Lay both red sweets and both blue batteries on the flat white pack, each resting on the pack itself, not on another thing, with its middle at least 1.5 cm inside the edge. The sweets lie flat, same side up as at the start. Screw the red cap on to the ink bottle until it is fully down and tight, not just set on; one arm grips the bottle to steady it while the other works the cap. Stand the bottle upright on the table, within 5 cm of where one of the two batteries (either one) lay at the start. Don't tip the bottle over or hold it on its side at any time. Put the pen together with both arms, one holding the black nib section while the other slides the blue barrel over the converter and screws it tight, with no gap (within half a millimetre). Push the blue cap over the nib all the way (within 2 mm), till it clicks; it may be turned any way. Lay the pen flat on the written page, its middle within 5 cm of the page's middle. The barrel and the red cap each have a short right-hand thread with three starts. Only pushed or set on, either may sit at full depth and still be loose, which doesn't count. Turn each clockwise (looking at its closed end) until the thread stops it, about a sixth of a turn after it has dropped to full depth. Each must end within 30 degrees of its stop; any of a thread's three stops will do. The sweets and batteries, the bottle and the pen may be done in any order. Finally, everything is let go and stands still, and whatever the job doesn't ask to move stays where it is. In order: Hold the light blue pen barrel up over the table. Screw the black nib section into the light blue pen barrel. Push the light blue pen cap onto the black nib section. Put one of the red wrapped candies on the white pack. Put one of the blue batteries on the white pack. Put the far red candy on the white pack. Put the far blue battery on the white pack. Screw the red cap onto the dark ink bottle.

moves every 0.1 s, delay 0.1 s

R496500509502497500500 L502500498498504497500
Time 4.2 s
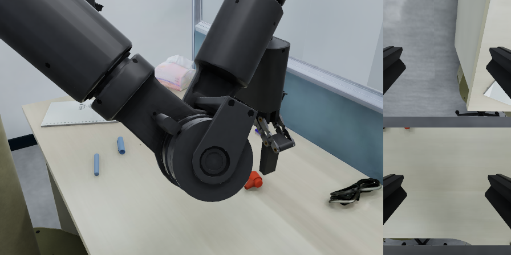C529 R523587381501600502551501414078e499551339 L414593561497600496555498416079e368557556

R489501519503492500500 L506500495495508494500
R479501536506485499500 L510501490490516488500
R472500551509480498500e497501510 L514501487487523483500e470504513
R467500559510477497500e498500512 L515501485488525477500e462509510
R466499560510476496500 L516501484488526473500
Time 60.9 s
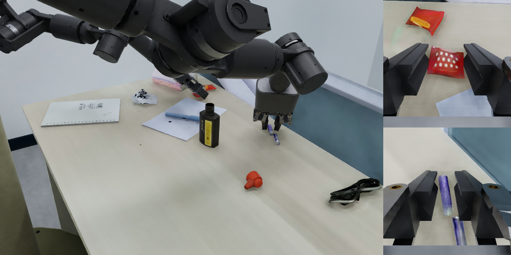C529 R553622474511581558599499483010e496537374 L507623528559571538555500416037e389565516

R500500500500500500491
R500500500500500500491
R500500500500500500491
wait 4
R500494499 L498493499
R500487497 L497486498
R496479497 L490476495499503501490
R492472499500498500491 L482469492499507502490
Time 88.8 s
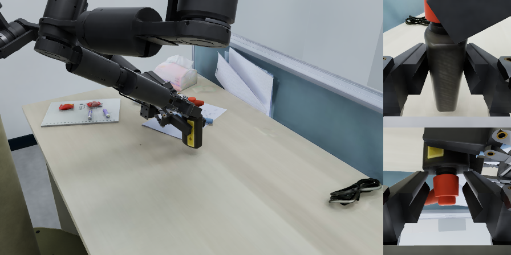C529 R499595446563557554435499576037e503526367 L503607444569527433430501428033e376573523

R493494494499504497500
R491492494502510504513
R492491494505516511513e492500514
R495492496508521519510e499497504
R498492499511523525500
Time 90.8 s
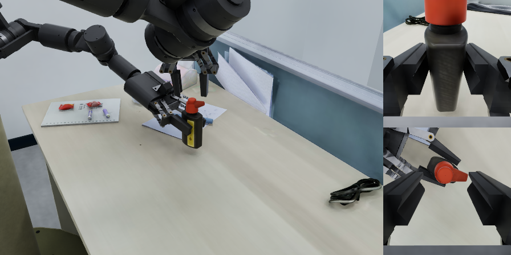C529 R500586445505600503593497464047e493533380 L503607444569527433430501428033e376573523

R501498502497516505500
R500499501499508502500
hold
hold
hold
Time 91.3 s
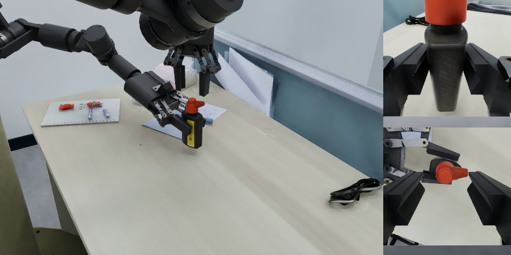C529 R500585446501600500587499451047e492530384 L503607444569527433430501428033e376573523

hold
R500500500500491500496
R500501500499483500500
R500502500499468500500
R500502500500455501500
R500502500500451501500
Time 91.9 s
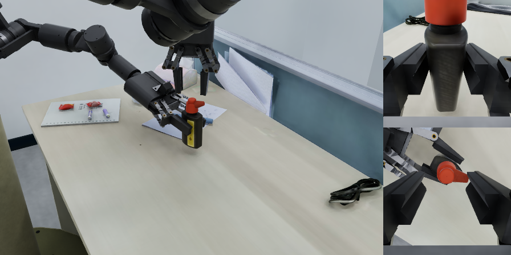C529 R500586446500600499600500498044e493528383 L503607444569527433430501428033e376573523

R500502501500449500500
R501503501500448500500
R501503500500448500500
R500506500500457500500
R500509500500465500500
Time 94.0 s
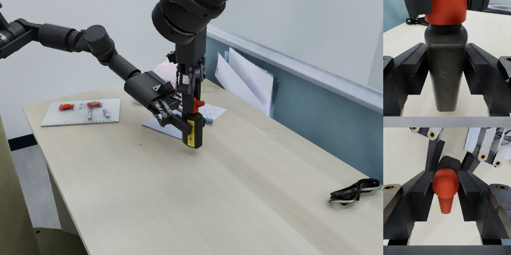C529 R500595447501600500539500592025e496527380 L503607445569527433430501428033e376573523

R500506500500518500490
R501503499500537500490
R501503500500541500490
R500503500500541500490
R500502499500542500490
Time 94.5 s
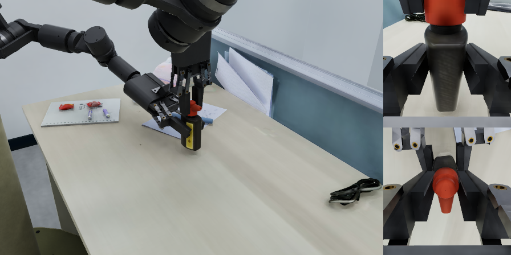C529 R500597447500600500584500554024e495530380 L502609445569528433430500428033e375573523

R501502499500542500490
R500502500499541500490
R500502500499541500490
R500501500500541499490
R500501500500541499490
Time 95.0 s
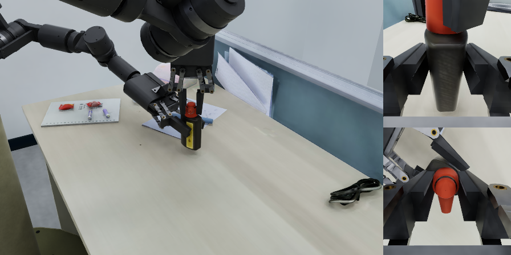C529 R500597446500600500597500475024e491535382 L502608445569527433430500428033e375573523

R500501499500541500490
R500500500500541500490
R500500500500542500490e487512508
R500501499500542500490e486513508
R500501500500542500490
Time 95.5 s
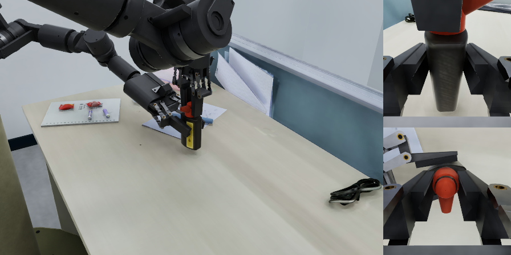C529 R500597446500600500549500413024e487539384 L502608445569527433430501428033e375573523

R500501500500542500490
R500500500500500500490
R500500500500500500490
R501499499500513500490
R499499500500504500490
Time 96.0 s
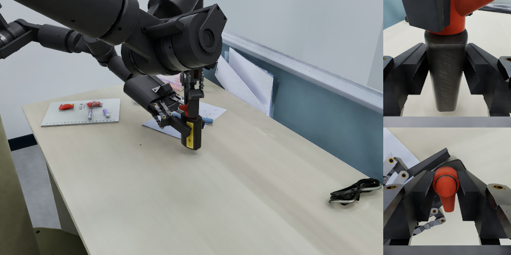C529 R500597446500600500519500402023e484541386 L502608445569527433431500428033e376573523

R500499500
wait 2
R500493500
R500487500
R500491500
R500497500
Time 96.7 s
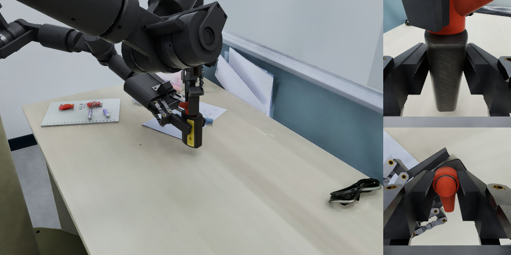C529 R500595445500600499519499402023e484541386 L503606444570526433430500428033e376573523

hold
hold
L500500500500500501529
L500500500500500500529
L500501501500500500525
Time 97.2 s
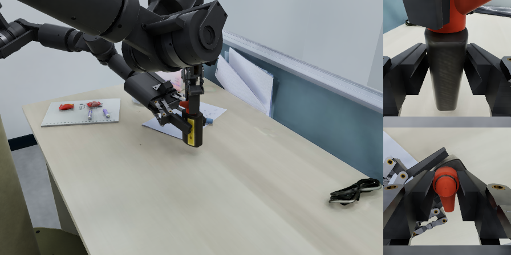C529 R500595445500600499518499402023e484540386 L503606444569526433430501428053e376573523

L500500500499499501507
hold
hold
hold
L495498504
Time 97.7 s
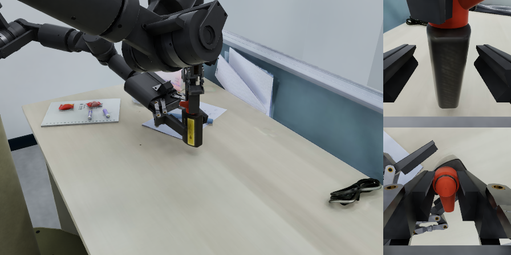C529 R500595445500600499518499402023e485540386 L503606444570527433431500428060e374573525

L490496509
R510501501 L481491519
R519501502501500499490 L473486527
R539500504503501497490 L468481533e463509522
R555501505503501497490 L465477535e461508521
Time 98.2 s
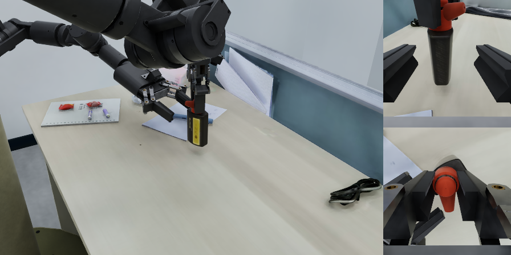C529 R508595447501600502519501402023e487537386 L492599455570526433431500428060e364575534

R564501505503501496490 L464478540501499501500
R566501506504500496490 L464481543502499501500
R557503505504501497490 L464489549503498502500
R548504504503501497490 L464496553503497503500
R533508503 L464502555503497504500
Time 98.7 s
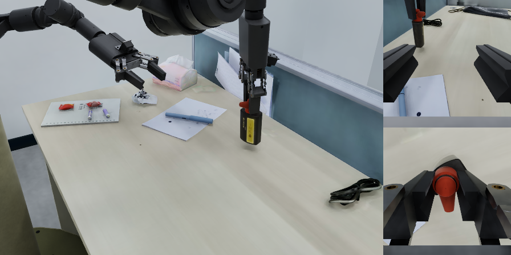C529 R539597449507599507519506402023e493525386 L473590479571530436433501426060e343572549

R521509502 L464505556503497504500
R509508501 L464505556502497504500
R503505501e500505499 L464505556502497504500
R500503500e500508497 L464505556502496504500
Re502505496 L463505556502496504500
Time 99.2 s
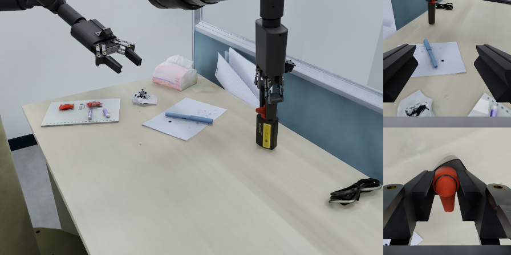C529 R544600450508599508519506402023e493518389 L454592509572538442437500422060e322559565

Re502504495 L463506556503496505500
Re502504496 L464505556503495505500e464479504
Re502504496 L465505553503496504500e468485498
Re502504496 L466506549502497504500
Re502504496 L476504535501497503500
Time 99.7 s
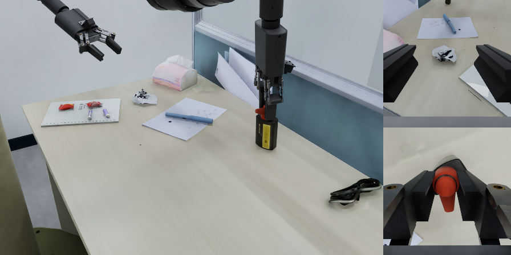C529 R544600450508599508519506402023e493519389 L436594537573546449442502419060e305548568

Re502504496 L485502522500498502500
Re502504496 L493502510
Re502504496 L498501504
Re502504495
Re502504495
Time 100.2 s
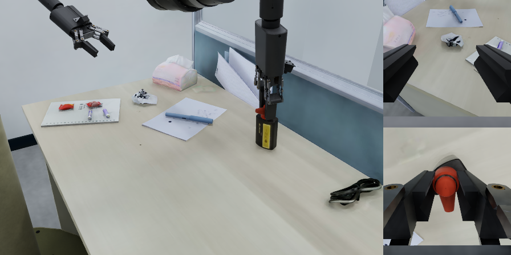C529 R544600450508599508519506402023e493519389 L432595543573547450443501418060e301546568

Re502504496
Re500506497
R500501500e500507497
R499502500e501506497
R500503500e501506496
R500502500e501505497
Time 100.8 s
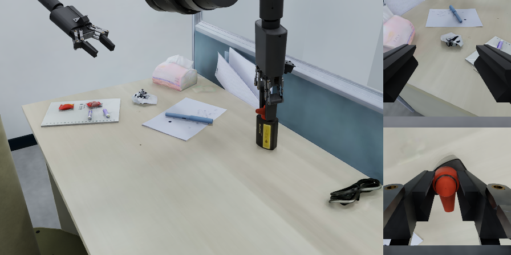C529 R544601450508599508519506402023e492519389 L432595543573547450443501418060e301546568

R500501500e502505496
R500502500e501505497
R500500500
R500500500
hold
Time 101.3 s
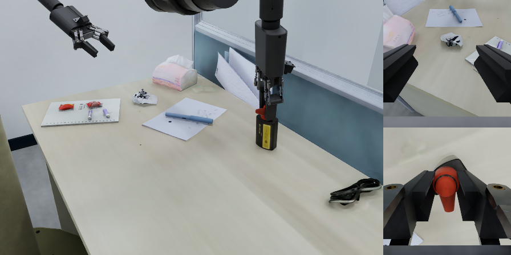C529 R544601450508599508519507402023e492519389 L432595543573547450443501418060e301546568

R500499500
R500498500
hold
R500500500500500500523
R500500500500500500523
R500500500500500500520
R500500500500500500507
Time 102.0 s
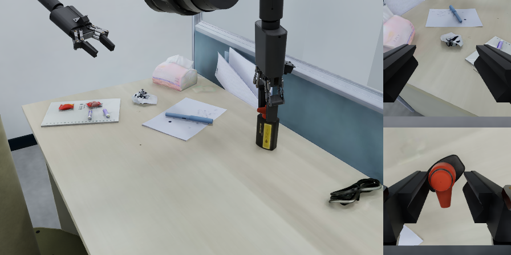C529 R544601450508599508519506402043e492520389 L432595543573547450443501418060e301546568

hold
hold
hold
R500495499
R499490499
R493481493
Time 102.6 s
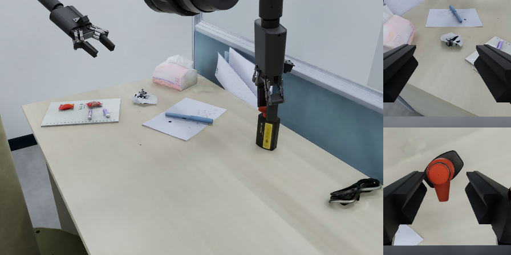C529 R544599450508599508519506402043e493522388 L432595543573547450443501418060e301546568

R488474487
R481473478
R475475472
R478484476
R484490482
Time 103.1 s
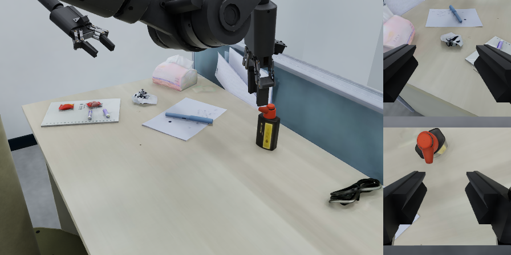C529 R534585440508599508519507402043e495531381 L432595543573547450443501418060e301546568

R492496490
R498499497
hold
hold
hold
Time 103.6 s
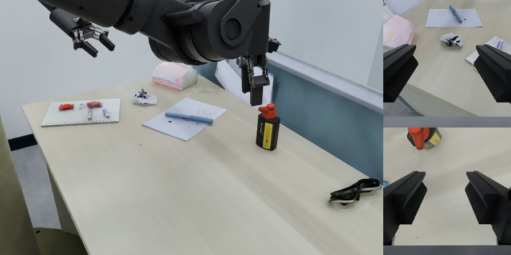C529 R532584437508599508519506402043e495534378 L432595543573547450443501418060e301546568

hold
hold
hold
hold
hold
